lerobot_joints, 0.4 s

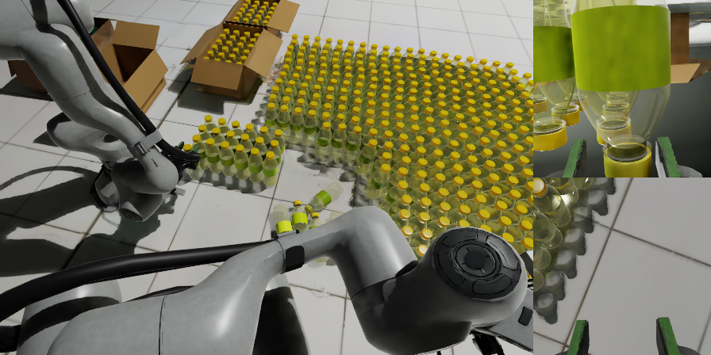R joints -27 -66 -15 -161 -17 124 5, 250 -628 384, 38 -28 -88, -56 -83 2, 52. L joints -91 -2 -3 -168 55 94 16, 204 242 165, 85 48 -20, -48 88 2, 53. Camera -87 -467 953, 41 43 -81, 72 -69 0
{"right_j1.pos": -27.0, "right_j2.pos": -65.6, "right_j3.pos": -15.4, "right_j4.pos": -161.0, "right_j5.pos": -16.7, "right_j6.pos": 124.0, "right_j7.pos": 4.7, "right_grip.pos": 57, "left_j1.pos": -91.1, "left_j2.pos": -2.2, "left_j3.pos": -3.0, "left_j4.pos": -167.7, "left_j5.pos": 55.1, "left_j6.pos": 93.9, "left_j7.pos": 15.5, "left_grip.pos": 58}

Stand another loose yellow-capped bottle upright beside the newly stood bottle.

{"right_j1.pos": -27.0, "right_j2.pos": -65.6, "right_j3.pos": -15.4, "right_j4.pos": -161.0, "right_j5.pos": -16.7, "right_j6.pos": 124.0, "right_j7.pos": 4.7, "right_grip.pos": 57, "left_j1.pos": -91.4, "left_j2.pos": -6.6, "left_j3.pos": -3.7, "left_j4.pos": -164.8, "left_j5.pos": 52.4, "left_j6.pos": 90.2, "left_j7.pos": 21.8, "left_grip.pos": 58}
